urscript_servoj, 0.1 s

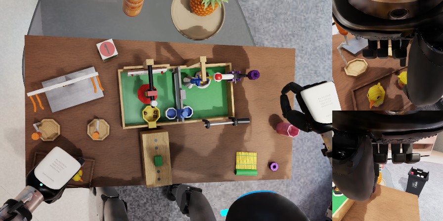R joints -25 -69 -35 12 -37 -38 14, 335 -261 306, 39 12 -91, -88 -24 -41, 0, tips -29 -88 198, -26 -104 208, -11 -72 124, 12 -75 124, 33 -86 130. L joints -16 72 -11 38 62 -54 44, 100 295 205, -17 -20 -96, 79 -61 -1, 50, tips 3 70 202, 4 137 210, 10 76 122, 32 81 120, 54 87 122. Camera 314 189 1016, -4 -18 -98, 3 -98 18
servoj([-0.4369, -1.2126, -0.6044, 0.2120, -0.6538, -0.6701, 0.2486]) # right
rq_move(255) # right
set_thumb([-0.029, -0.088, 0.198]) # right
set_index([-0.026, -0.104, 0.208]) # right
set_middle([-0.011, -0.072, 0.124]) # right
set_ring([0.012, -0.075, 0.124]) # right
set_little([0.033, -0.086, 0.130]) # right
servoj([-0.2827, 1.2527, -0.1879, 0.6577, 1.0849, -0.9365, 0.7654]) # left
rq_move(132) # left
set_thumb([0.003, 0.070, 0.202]) # left
set_index([0.004, 0.137, 0.210]) # left
set_middle([0.010, 0.076, 0.122]) # left
set_ring([0.032, 0.081, 0.120]) # left
set_little([0.054, 0.087, 0.122]) # left

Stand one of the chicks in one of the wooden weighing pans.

set_index([-0.026, -0.103, 0.207]) # right
servoj([-0.3030, 1.2366, -0.2046, 0.6763, 1.1141, -0.9309, 0.7855]) # left
rq_move(115) # left
set_thumb([0.003, 0.071, 0.202]) # left
set_index([0.004, 0.137, 0.209]) # left
